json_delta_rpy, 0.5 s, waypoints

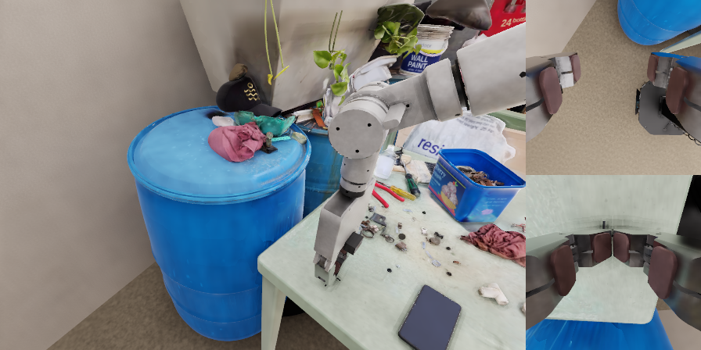R 433 -166 8, 1 0 -100, -73 69 -1, 12. L 267 511 272, 30 -2 -96, 0 -100 2, 102. Base. Camera 56 -1 578, 83 0 -56, 0 -100 0

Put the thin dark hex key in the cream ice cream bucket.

{"right": {"position": {"x": -1.8, "y": -0.5, "z": -3.2}, "grip": 0.13}, "left": {"position": {"x": 0.3, "y": -0.9, "z": 0.5}, "rotation": {"roll": -0.1, "pitch": -0.1, "yaw": 0.0}}}
